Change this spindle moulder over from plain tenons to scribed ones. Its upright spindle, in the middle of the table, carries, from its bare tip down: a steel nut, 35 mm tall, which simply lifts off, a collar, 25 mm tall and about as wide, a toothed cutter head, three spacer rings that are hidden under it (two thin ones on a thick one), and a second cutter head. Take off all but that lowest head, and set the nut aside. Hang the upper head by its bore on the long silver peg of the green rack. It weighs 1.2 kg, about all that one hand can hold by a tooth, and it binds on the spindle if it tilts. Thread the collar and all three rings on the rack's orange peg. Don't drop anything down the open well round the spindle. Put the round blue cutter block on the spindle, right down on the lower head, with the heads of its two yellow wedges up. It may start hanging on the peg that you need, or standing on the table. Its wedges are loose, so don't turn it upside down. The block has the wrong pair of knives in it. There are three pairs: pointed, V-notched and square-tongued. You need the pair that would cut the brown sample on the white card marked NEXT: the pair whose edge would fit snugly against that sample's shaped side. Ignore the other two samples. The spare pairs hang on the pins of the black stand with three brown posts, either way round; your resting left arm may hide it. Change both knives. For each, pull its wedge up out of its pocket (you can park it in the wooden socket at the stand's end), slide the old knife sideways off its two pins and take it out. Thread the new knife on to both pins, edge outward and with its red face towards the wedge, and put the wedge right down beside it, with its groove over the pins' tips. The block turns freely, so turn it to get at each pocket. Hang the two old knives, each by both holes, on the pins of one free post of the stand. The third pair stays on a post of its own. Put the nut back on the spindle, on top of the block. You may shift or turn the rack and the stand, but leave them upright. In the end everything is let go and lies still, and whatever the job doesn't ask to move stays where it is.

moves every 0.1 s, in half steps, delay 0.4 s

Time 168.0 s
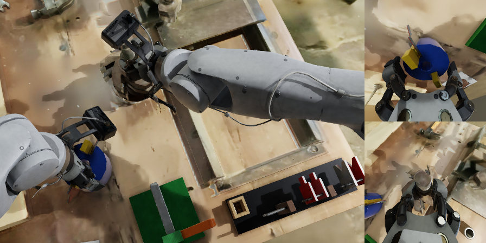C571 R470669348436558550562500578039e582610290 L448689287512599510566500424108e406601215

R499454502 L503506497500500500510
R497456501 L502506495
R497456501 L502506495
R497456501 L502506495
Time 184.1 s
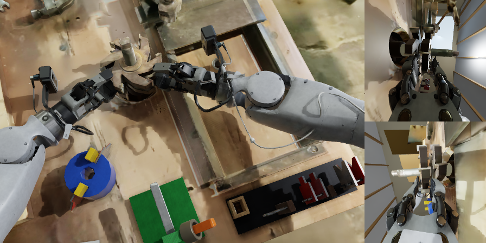C571 R484677343406513533512599496030e601631283 L461677338567513573509401510029e421631223

R482500505 L511500514
R480502504501500503500 L511500514
R488500503503500508493 L508498510505500494494
R496504500503500512493 L505498504511500490494
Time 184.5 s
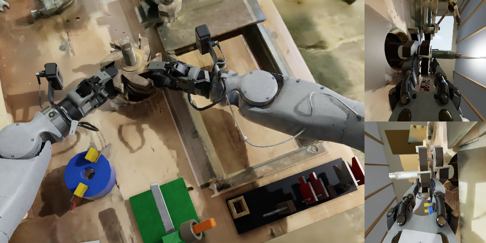C571 R481677344406512533511599496030e597632283 L463678341567512573508401508029e424632226

R501506498501500507473 L500504500506498492473
R500506500501500503476 L500504500502498496476
R498502499500500500483 L501500503500500500483
R498502499500500500483 L501500503500500500483
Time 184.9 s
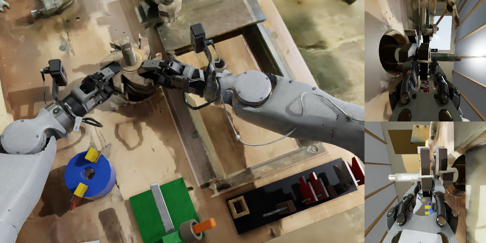C571 R478677345406507533506600498025e594634283 L465677343568508573506400505026e428633228

R498502499500500500483 L501498503500500500483
R498498499 L500496504501500498490
R497494501501500503490 L499492506503500497490
R497490501 L498488505
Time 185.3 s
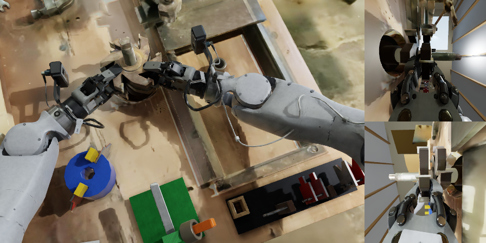C571 R479677345406504533504600498018e593635282 L465678343567505574504400504018e430635229

R497484501 L498482504
R497478501 L500476504
R499472502 L499470506
R498468504 L499466506
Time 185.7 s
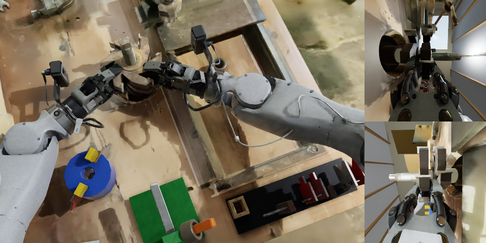C571 R478677345406504533504600498018e593635282 L465678343568505573503400503018e430635229

R498466504 L499462506
R498464504 L499462506
R498464504 L499462506
R499464502 L499462506
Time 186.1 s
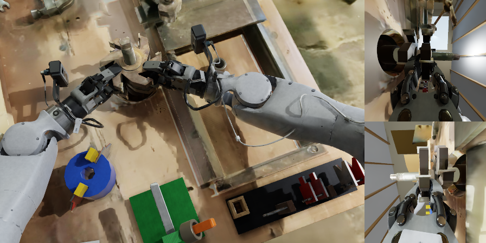C571 R478676345406505533504600497018e593635282 L465677343568505573503400504018e429634228

R499466502 L499462506
R498464504 L499462506
R498464504 L499462506
R498464504 L499462506
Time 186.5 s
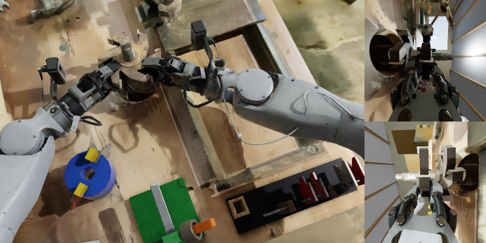C571 R478672345406505533504600497018e595633283 L465672343568505574503400504018e426632227

R499464502 L499462506e493498492
R499464502 L499462506e493498492
R498464504 L499462506
R499466502 L499464506
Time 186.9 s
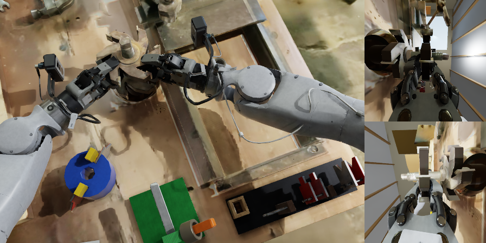C571 R478668345406505533504600497018e597631284 L465669343568505574503400504018e423631225

R498464504 L499462506
R498462504 L499460506
R498460504 L498458505
R498460504 L499458506
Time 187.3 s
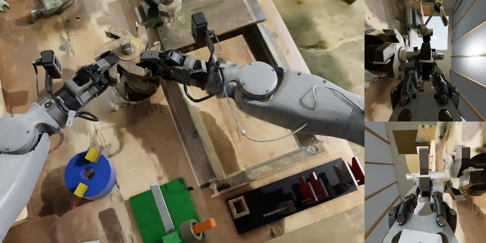C571 R478665345406505533505600497018e599629284 L465665343568506573504400504018e422630224

R498462504 L499460506
R499462502 L499460506
R499462502 L499460506
R498460504 L499458506
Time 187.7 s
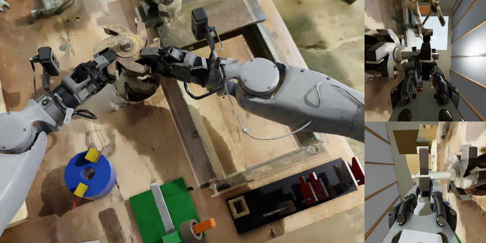C571 R478661345406505533505600497018e600628284 L465661343568506573504400504018e420629223

R498460504 L498458505
R499460502 L498458505
R499462502 L499460506
R498462504 L499460506
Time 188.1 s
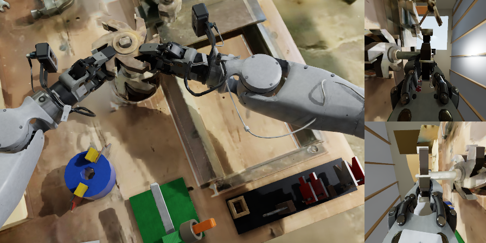C571 R478658345406505533505600497018e601626285 L465658343568506573504400504018e418627222

R498462504 L498460505
R499460502 L498458505
R499460502 L498458505
R501460503 L498458505
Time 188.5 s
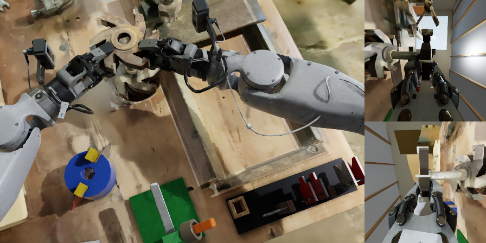C571 R478654345406505533505600497018e602625285 L465654343568506573504400504018e417625222

R499460502 L498458505
R499468502 L498466505
R498476504 L498474505e499504497
R499480502 L498480504e501506498
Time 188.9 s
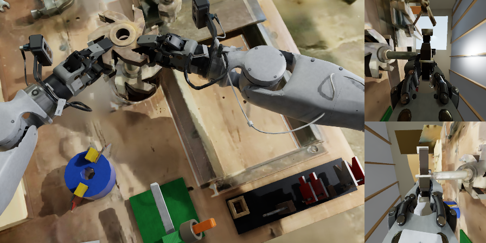C571 R478650345406505533505600497018e603623285 L465650343568506573504400504018e416624221

R499482502 L498480504
R499484502 L498482504
R499484502 L498482504
R499484502 L498484504
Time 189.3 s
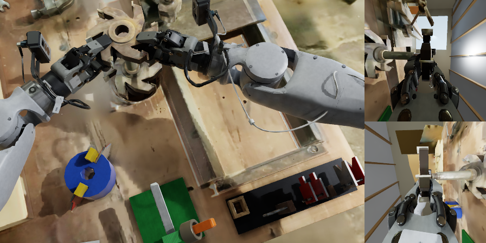C571 R478648345406505533504600497018e604622286 L465648343568506573504400504018e415624221

R499488502 L498488504
R500494500 L499492502
L499496502
hold
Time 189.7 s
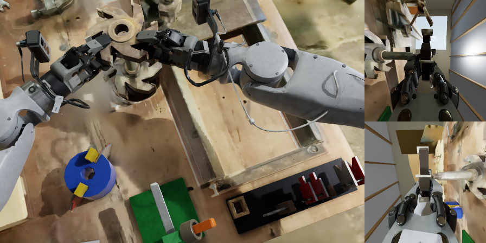C571 R478647345406505533504600498018e604622286 L465647343568505573503400503018e415624220

hold
hold
R500496500502500505490 L499502502500500500514
R500494500504500511490 L499504502500500500513
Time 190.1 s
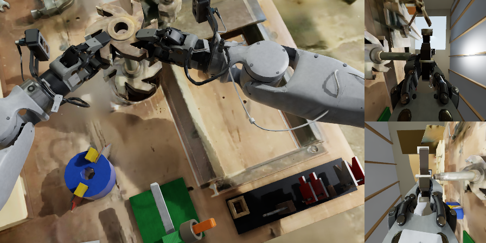C571 R478646345406504533503600498018e604622286 L465646343568504574503400503018e415624221

R500494500503500512490 L498512499498500499523
R498490499505500513490 L502522496497500501514
R497486501505500513490 L498522490497500501508
R497484503504500515490 L496524485
R497484503502502510490 L476524465
R497486503 L462524448
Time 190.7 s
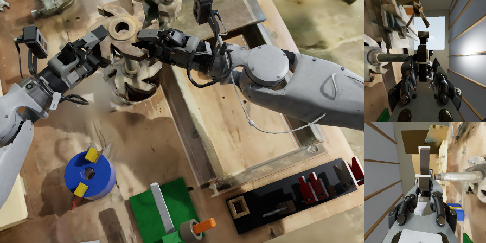C571 R479645345406497533497600501018e604624285 L464644344567502574502400501037e415624221

R497486501 L451528438495502506500
R497486501 L455528435494504513500
R498486504 L475526458496504509500
R498486504 L486530467497508521505
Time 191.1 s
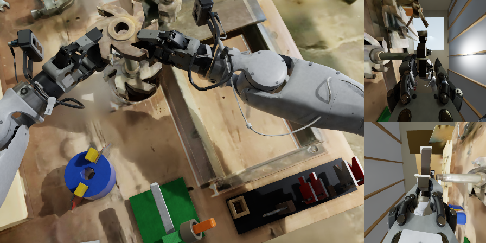C571 R479645345406491533492600502018e603626285 L461644341567501574501400500042e413623218

R499490502 L490536465498512534505
R499492502 L479530464500510539507
R499494502 L482528468500510539505
R500494500 L486530467497512540507
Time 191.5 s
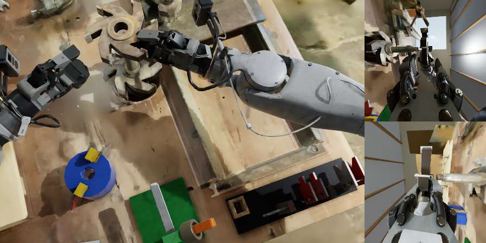C571 R479644345406491533491600502018e603626285 L453644332568505573508400500043e408620209

R500496500 L485528469497512540505e490486482
L484528468500510539507e491490481
L484528468500510538505
L482532468498510539507
